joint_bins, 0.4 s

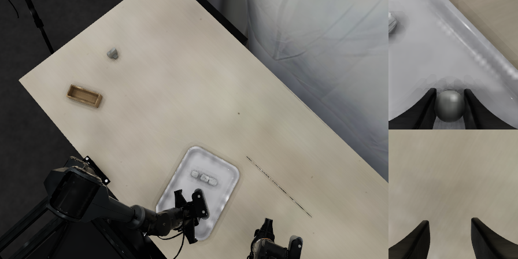R joints 21 97 -53 -7 52 84, 269 -228 96, 6 -9 -99, -86 -51 0, 39. L joints -71 109 -49 67 24 -105, 197 -31 29, 48 -23 -85, -43 -90 1, 24. Camera 221 10 1023, 15 17 -97, 73 -68 0

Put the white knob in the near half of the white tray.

128 128 128 128 128 128 100 127 128 128 127 128 129 121
